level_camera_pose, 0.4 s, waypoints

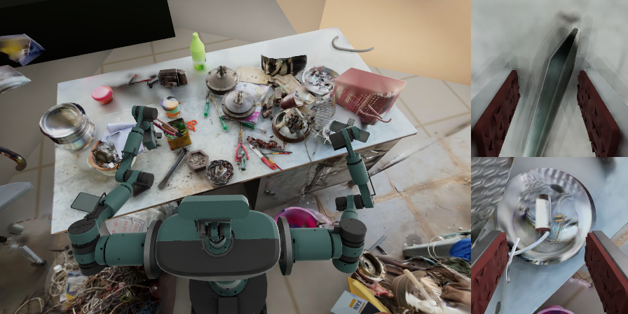R 508 1003 691, 26 77 58, 91 1 -42, 39. L -436 1174 724, 1 100 1, 22 1 -97, 29. Camera 1189, 0 88 48, 100 0 0
R627751423526577558591501458039 L391793431501600501522501403029

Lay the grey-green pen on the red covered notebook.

R627751423526577558591501458038 L391794431501600502522501402000
